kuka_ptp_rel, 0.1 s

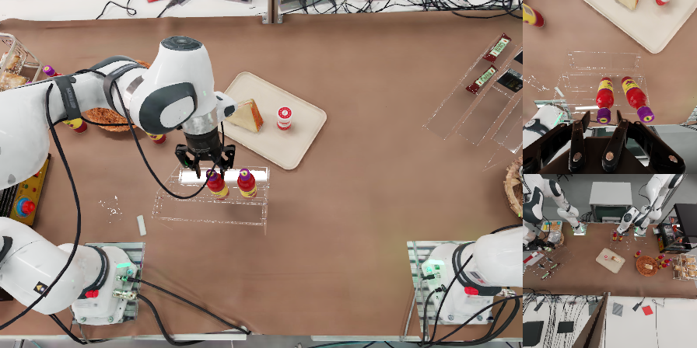R joints -32 -11 -16 -133 -19 107 -39, 227 -348 258, -35 1 -94, -1 -100 0, 58. Camera -34 -499 1008, 33 3 -94, 0 -100 -3

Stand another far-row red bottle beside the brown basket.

PTP_REL {A1 -0.05, A2 0.08, A3 -0.04, A4 -0.06, A5 0.01, A6 0.11, A7 -0.02}
GRIP(53.7)
